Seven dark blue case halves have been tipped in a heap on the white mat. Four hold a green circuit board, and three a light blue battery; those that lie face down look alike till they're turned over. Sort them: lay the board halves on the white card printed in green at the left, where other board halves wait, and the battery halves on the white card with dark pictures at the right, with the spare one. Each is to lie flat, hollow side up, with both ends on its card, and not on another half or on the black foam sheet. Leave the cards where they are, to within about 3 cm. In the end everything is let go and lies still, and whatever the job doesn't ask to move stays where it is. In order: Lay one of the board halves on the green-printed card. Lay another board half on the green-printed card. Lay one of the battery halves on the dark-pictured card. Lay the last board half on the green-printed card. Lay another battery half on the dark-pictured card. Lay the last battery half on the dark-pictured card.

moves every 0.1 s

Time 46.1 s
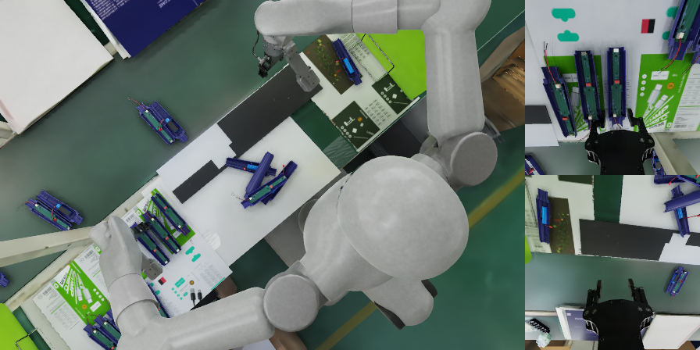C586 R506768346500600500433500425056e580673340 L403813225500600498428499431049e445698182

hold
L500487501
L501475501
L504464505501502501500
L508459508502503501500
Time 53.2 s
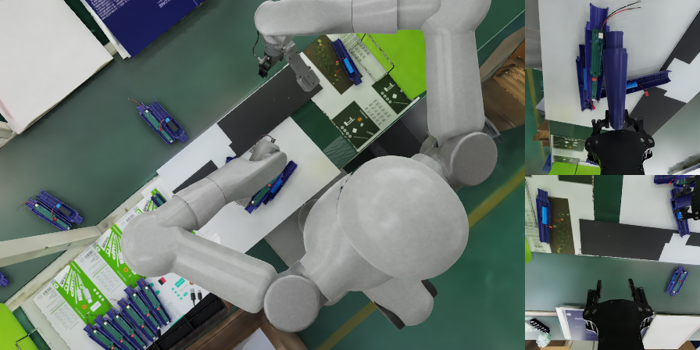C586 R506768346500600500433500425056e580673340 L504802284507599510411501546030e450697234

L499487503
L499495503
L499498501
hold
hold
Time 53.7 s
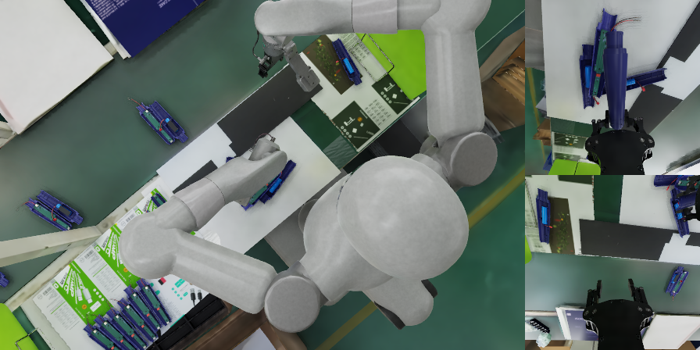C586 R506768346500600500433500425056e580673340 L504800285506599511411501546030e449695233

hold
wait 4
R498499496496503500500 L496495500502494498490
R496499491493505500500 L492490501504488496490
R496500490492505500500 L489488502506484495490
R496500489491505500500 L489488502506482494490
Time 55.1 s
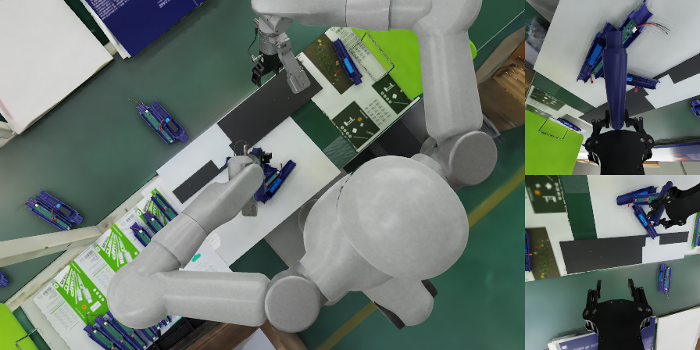C586 R502767337498596474422482441056e577676340 L496791286515594532401517498030e443696210

R496500490491506499500 L493494500504483491490
R496500490491506500500 L493495500504484490490e499511470
R496501490492505500500 L494495499504483489490e500512470
R497501490492505499500 L494496500503483489490
R497501490491506499500 L494496500503484489490
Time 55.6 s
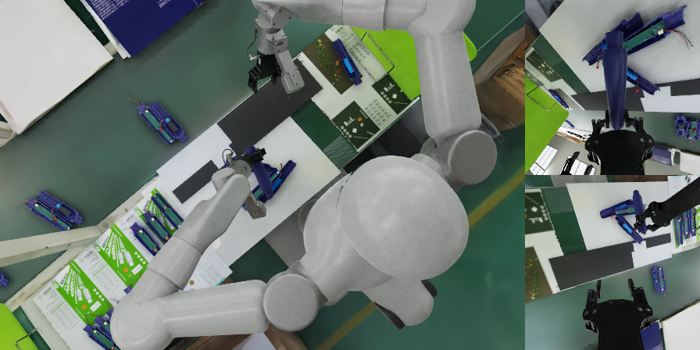C586 R500766332495592460416474452056e576678340 L493788287520588542410533473030e442699197

R496501489491506500500 L494496500503484489490
R496501490492506500500 L494497499503484488490
R496500490492506499500 L495497500503485487490
R496499490491506499500 L494498500502485487490
R496500490491506500500 L493498500502485487490
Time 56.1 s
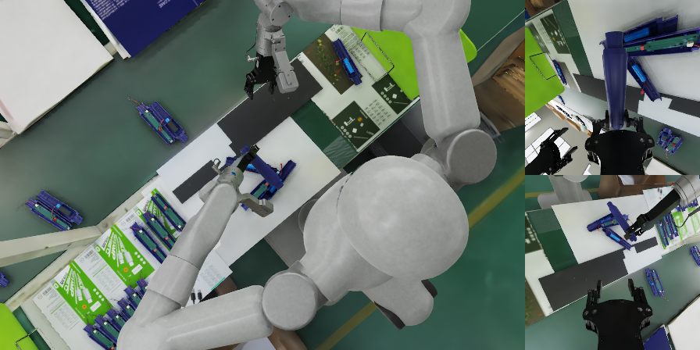C586 R498766326490584447412468466056e576681341 L490786287525580554430554453030e444701186

R496500490491506500500 L493498500502485487490
R496500490491506500500 L493499500502486486490
R496500490492505500500 L494499500502486486490
R496500490491506500500 L493499499502486486490
R495500490491506500500 L494499499502487486490
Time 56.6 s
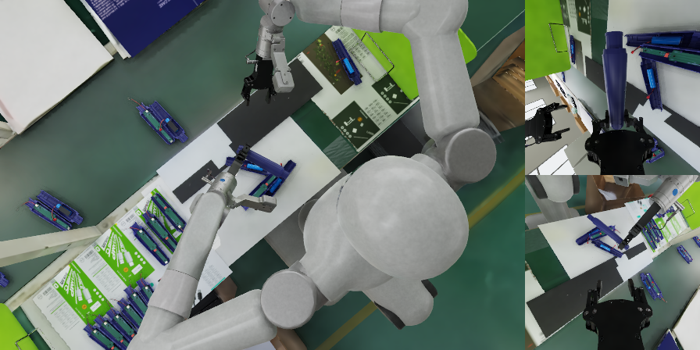C586 R496765320484574435409463480056e577685342 L488784288530571564460570441030e447703177

R496500490491506499500 L492499500501487485490
R496499489491506499500 L493499500501487485490
R496500490491506500500 L493500500501488485490
R496500489491506500500 L494501499500489484490
R496500489491506500500 L494500499500489484490
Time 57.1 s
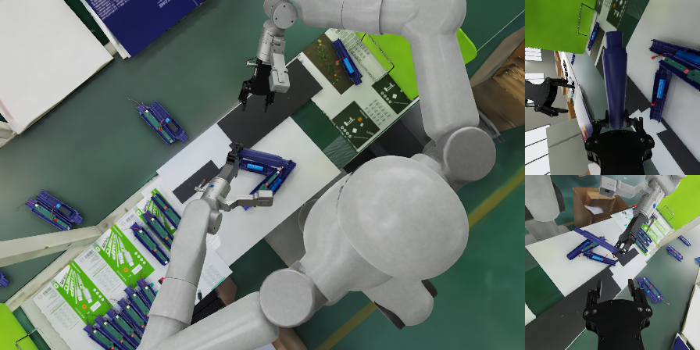C586 R493765315476562425408462498056e578690343 L485782288534559574499578438030e449704173

R496499489491506500500 L494500500501489484490e504506492
R497500489491506500500 L494500500501490483490e504507493
R496500488491505500500 L494501499500490482490
R496500488491505499500e501505501 L494501499500490483490
R496499488491506499500 L494501499500491483490
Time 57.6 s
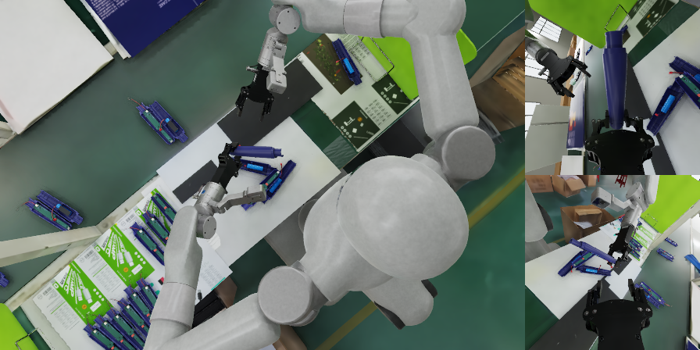C586 R491764309467549419408463514056e580694344 L482780289537546581535574443030e450706170

R497500489491506499500 L495502498499492482490
R497500489491506500500 L495503499499492482490
R496500489491506500500 L496502500500493482490
R496499488491505500500 L496502499500494482490
R497500489491505500500 L496502499499494482490
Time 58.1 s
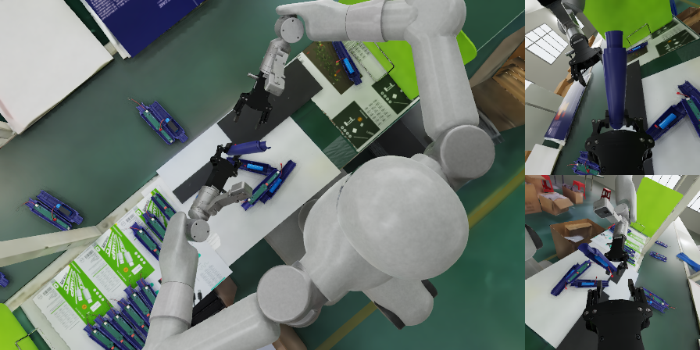C586 R488763304459536416411466529056e582697344 L479779289539532586565557449030e450708171

R497500489491506499500 L497503499499494482490
R498500493494503499500 L499504499499497489490
R499500494495502500500 L499504498499498490490
R497499493495504500500 L498501500500497486490
R498500494496503500500 L499503499499498489490
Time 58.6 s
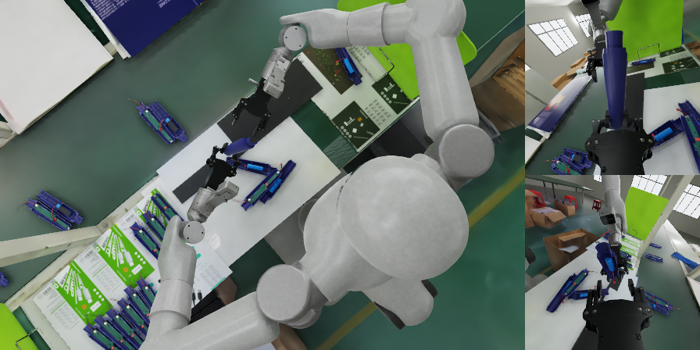C586 R487763300453528416413470539056e583700345 L478778289540523589580539454030e449710173

R499500495496502500505 L499503499499498489490
R498499494495503500505 L498502499499497487490
R498499493494503500500 L499504499499498490490
R498499493494503500500 L500503499500499493490
R499500496497502500500 L501503499500500496490
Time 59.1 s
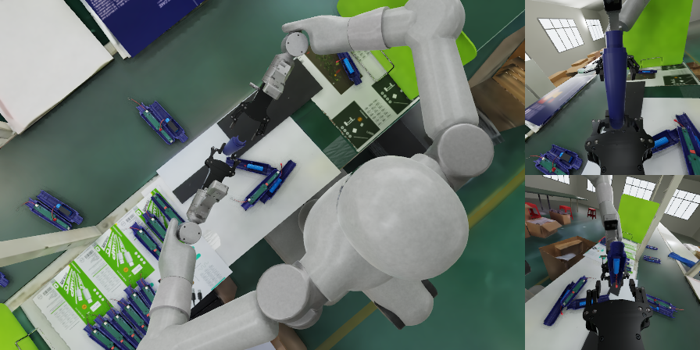C586 R486763297449521417415474545060e584703345 L477778289540516590587525457030e449712175

L501504499
L501503499
L501502499
L501502499
L501502499
L501502500
hold
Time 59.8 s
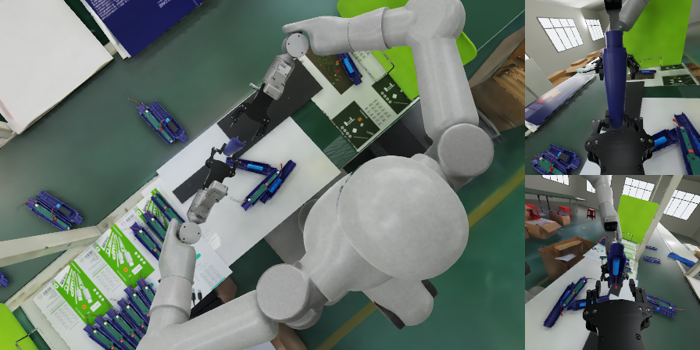C586 R486763297449521417415474546060e584703345 L477779289541516590587524457030e449713175

hold
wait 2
R494502492500504498500
R489505486499507496500
R493503486499504497500
R494503488
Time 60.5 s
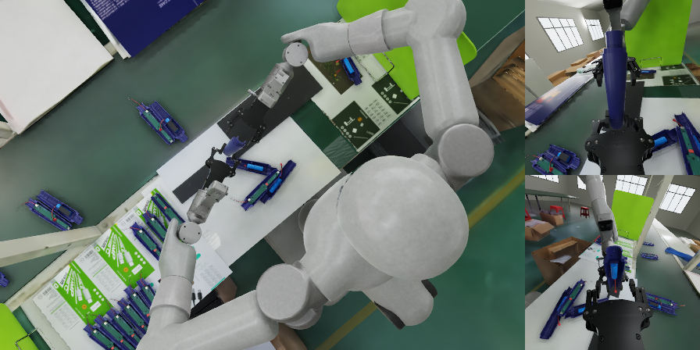C586 R482764293444522420418477552060e584702345 L477779289541516590587524457030e449713175

R494503489
R495503489500500499500
R496503491
R496503492
R497502495
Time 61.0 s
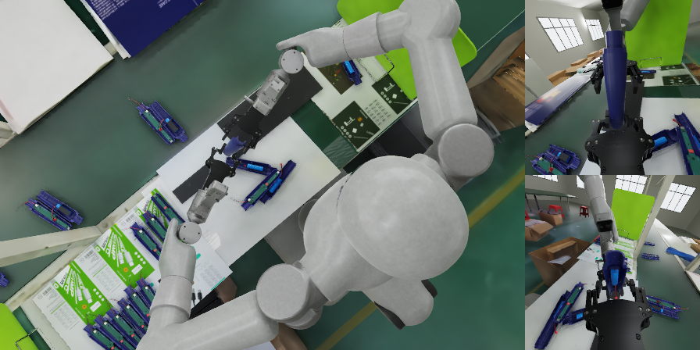C586 R480765289444522420418478552061e582702344 L477779289541516590587524457030e449713175

R497502495
R496502495e500505500
R496502493e499506499
R498502496
R499501498499501500460
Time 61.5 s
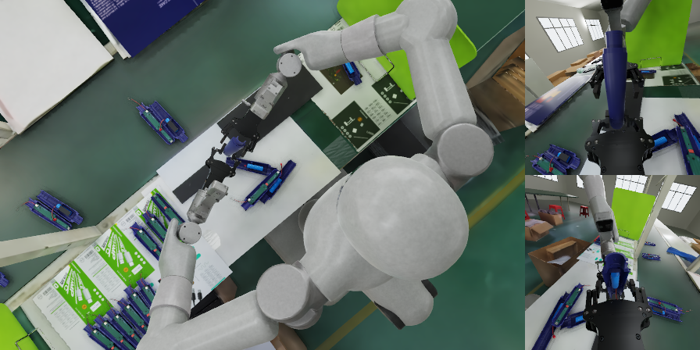C586 R479766288443523421418478552055e581704344 L477779289541516590587524457030e449713175

R500501499499501500460
R501501498500500500460
R500500499500500500466
R500500499500500500466
R500500500500500500466
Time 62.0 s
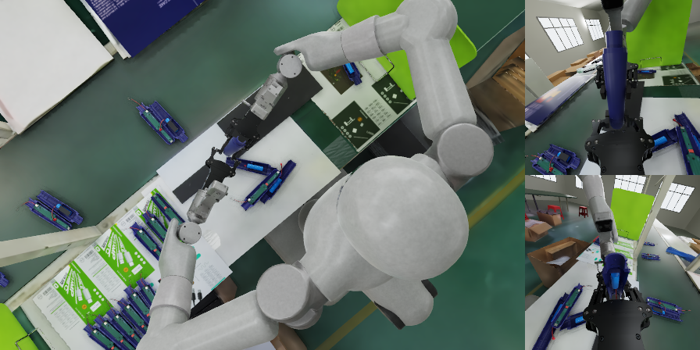C586 R479766287443522421418478553035e581704344 L477779289541516590587524457030e449713175

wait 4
L500499499500500500520
L500499499500500500520
L499499499500500500518
L499500498500500500505
R505502508500500499490 L496499494
